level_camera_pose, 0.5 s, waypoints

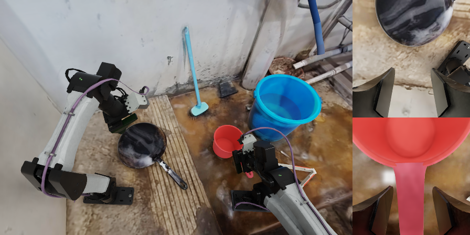R 308 829 319, -22 72 66, 93 -4 36, 61. L -194 624 377, 28 95 16, 39 4 -92, 57. Camera 877, 2 84 55, 100 -2 0
R577707330478572566593496536061 L452656344528595516539504408057

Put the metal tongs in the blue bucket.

R577698326478577560594501533062 L451656344528595515539503408057
